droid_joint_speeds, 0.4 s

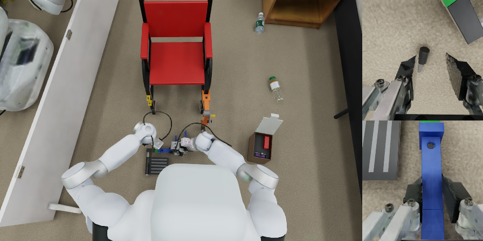R joints -29 74 -39 58 2 -6 -39, 372 107 28, -2 65 -76, 100 4 1, 22. L joints 31 -52 30 -84 52 9 67, 418 229 61, 14 8 -99, -83 55 -7, 35. Camera 45 21 1440, 35 2 -94, 6 -100 0

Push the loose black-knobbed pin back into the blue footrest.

[0.00, 0.00, 0.00, 0.00, 0.00, -0.01, 0.00, 1.00, -0.12, -0.15, 0.32, 0.07, 0.47, 0.03, 0.10, 0.66]
